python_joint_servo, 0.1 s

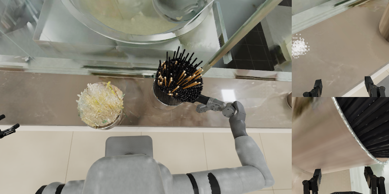R joints 0 74 -19 -77 8 -50 27, 432 -363 72, 55 73 -41, 64 -5 77, 72. L joints 74 49 -84 -98 -47 22 -73, 268 522 191, 69 -44 -58, -53 -85 1, 72. Camera 151 -1 875, 30 -12 -94, -5 -99 11
right.servo_j([-0.005, 1.298, -0.329, -1.352, 0.131, -0.871, 0.479])
right.gripper.move(0.072)
left.servo_j([1.296, 0.851, -1.461, -1.714, -0.817, 0.382, -1.274])
left.gripper.move(0.072)

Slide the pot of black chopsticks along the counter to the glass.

right.servo_j([-0.012, 1.257, -0.293, -1.399, 0.138, -0.848, 0.525])
